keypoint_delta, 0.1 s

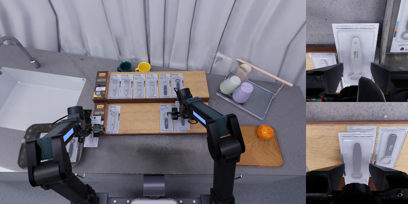R 145 932 413, 0 97 25, -100 0 0, 52. L -319 924 325, 1 97 25, -100 1 0, 49. Camera 1035, -1 88 47, 100 1 0

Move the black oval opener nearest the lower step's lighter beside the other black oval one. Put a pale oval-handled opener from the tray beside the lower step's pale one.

R535501500457500502538500501 L532502519541498501457499502
